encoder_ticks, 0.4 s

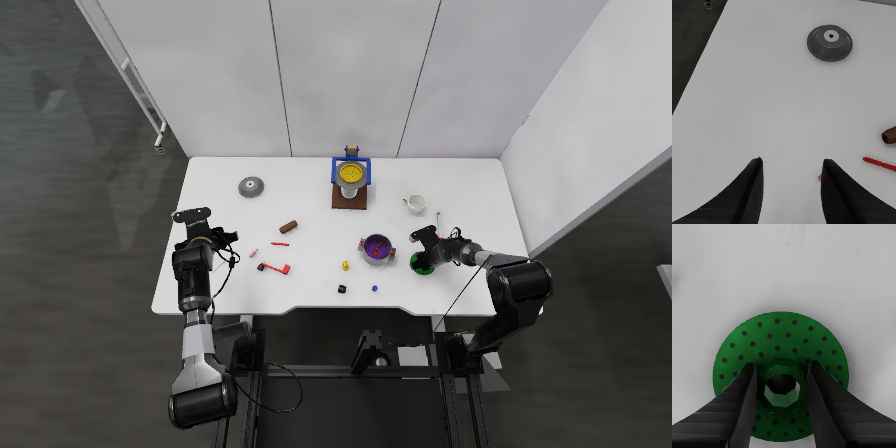R joints 14 96 -35 3 20 -16, 271 -234 24, 24 11 -97, 43 -90 0, 28. L joints 14 49 -43 -1 46 1, 239 369 246, 64 17 -75, 25 -97 -1, 32. Camera -151 46 1043, 47 0 -88, 2 -100 1
2203,3143,1654,2086,2279,1865,28,2210,2602,1557,2041,2572,2055,32

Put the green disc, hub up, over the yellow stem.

2296,2992,1572,2090,2446,1792,0,2210,2602,1557,2041,2572,2055,33
